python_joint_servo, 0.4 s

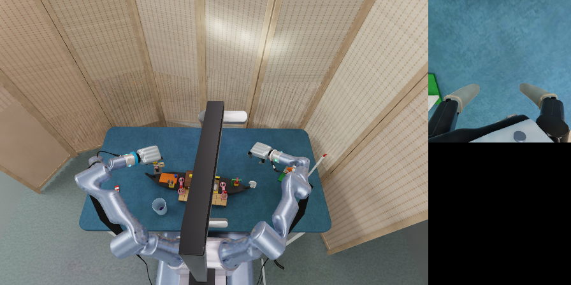R joints 58 -77 -12 -28 -123 63 57, 513 -280 138, 0 0 -100, 59 81 0, 50, tips 3 64 133, 5 135 140, -7 87 84, -25 86 81, -44 91 80. L joints -68 -54 33 -68 106 74 -17, 448 283 206, 20 7 -98, 43 -90 2, 19, tips -1 72 135, 1 116 142, 11 83 87, 29 83 82, 48 89 80. Camera -164 -31 1333, 55 0 -83, 2 -100 2
right.servo_j([1.012, -1.337, -0.207, -0.484, -2.142, 1.099, 0.993])
right.gripper.move(0.050)
right.move_thumb(0.003, 0.064, 0.133)
right.move_index(0.005, 0.135, 0.140)
right.move_middle(-0.007, 0.087, 0.084)
right.move_ring(-0.025, 0.086, 0.081)
right.move_little(-0.044, 0.091, 0.080)
left.servo_j([-1.189, -0.941, 0.576, -1.181, 1.843, 1.296, -0.288])
left.gripper.move(0.019)
left.move_thumb(-0.001, 0.072, 0.135)
left.move_index(0.001, 0.116, 0.142)
left.move_middle(0.011, 0.083, 0.087)
left.move_ring(0.029, 0.083, 0.082)
left.move_little(0.048, 0.089, 0.080)

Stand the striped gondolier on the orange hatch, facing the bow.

right.gripper.move(0.055)
right.move_thumb(0.003, 0.065, 0.133)
left.servo_j([-1.215, -0.979, 0.572, -1.159, 1.898, 1.337, -0.272])
left.gripper.move(0.000)
left.move_index(0.001, 0.115, 0.142)
